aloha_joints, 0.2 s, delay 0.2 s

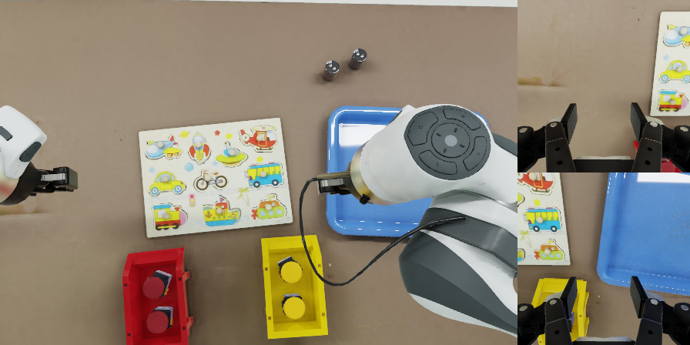R joints -56 49 99 -114 -49 101 54, 498 -167 169, 0 4 -100, 10 -99 -4, 61. L joints -7 -9 -8 -127 -1 120 -15, 494 334 168, 0 0 -100, 10 -99 0, 60. Camera 423 -11 867, 14 0 -99, 0 -100 1
[-0.123, -0.162, -0.134, -2.222, -0.024, 2.086, -0.256, 0.68, -0.973, 0.862, 1.720, -1.990, -0.849, 1.762, 0.936, 0.69]

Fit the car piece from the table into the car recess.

[-0.111, -0.173, -0.148, -2.234, -0.028, 2.088, -0.254, 0.68, -1.029, 0.853, 1.754, -2.020, -0.857, 1.728, 0.913, 0.69]
